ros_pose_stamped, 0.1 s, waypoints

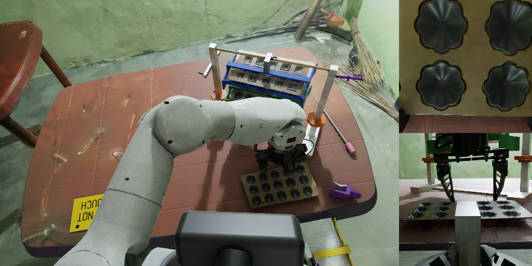R 140 -162 44, 97 24 -3, 24 -97 -1, 14. L 419 -114 24, 3 -3 -100, -23 97 -4, 82. Camera -4 -11 851, 54 17 -82, 9 -99 -14
right_pose: {position: {x: 0.1399, y: -0.1620, z: 0.0440}, orientation: {x: -0.714, y: -0.084, z: -0.689, w: 0.089}}
right_gripper: {position: 0.0139}
left_pose: {position: {x: 0.4194, y: -0.1136, z: 0.0241}, orientation: {x: -0.115, y: 0.993, z: -0.017, w: 0.011}}
left_gripper: {position: 0.0819}

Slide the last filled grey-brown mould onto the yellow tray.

right_pose: {position: {x: 0.1411, y: -0.1624, z: 0.0441}, orientation: {x: -0.714, y: -0.086, z: -0.690, w: 0.087}}
right_gripper: {position: 0.0000}
left_pose: {position: {x: 0.4068, y: -0.1164, z: 0.0201}, orientation: {x: -0.111, y: 0.994, z: -0.015, w: 0.004}}
left_gripper: {position: 0.0824}
